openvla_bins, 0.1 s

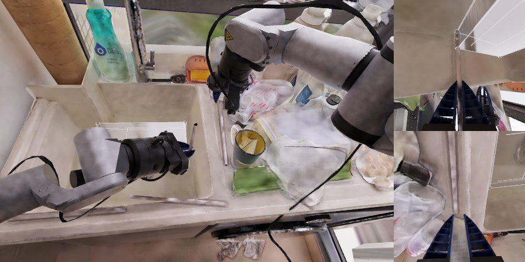R 81 -109 659, -12 40 91, -99 -6 -11, 21. L -17 55 579, 58 -2 82, -54 -76 36, 9. Camera 507, 12 -54 -83

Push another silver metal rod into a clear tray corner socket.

128 128 128 128 128 128 52 127 128 128 128 127 128 0
